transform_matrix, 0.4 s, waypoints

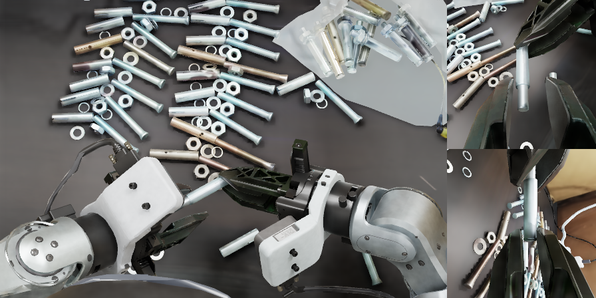R 269 -9 90, 24 90 -35, 53 18 83, 10. L 238 28 100, 48 -66 -57, -80 -60 2, 25. Camera 85 -19 759, 31 3 -95, 9 -100 0
right matrix: -0.816 0.526 0.242 0.269 0.386 0.184 0.904 -0.009 0.431 0.831 -0.353 0.090; gripper: 0.010
left matrix: 0.360 -0.797 0.485 0.238 -0.447 -0.604 -0.660 0.028 0.819 0.021 -0.574 0.100; gripper: 0.025

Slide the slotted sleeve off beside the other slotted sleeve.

right matrix: -0.817 0.524 0.240 0.269 0.385 0.186 0.904 -0.009 0.429 0.831 -0.354 0.090; gripper: 0.000
left matrix: 0.352 -0.791 0.500 0.245 -0.451 -0.612 -0.650 0.026 0.820 0.003 -0.572 0.098; gripper: 0.024
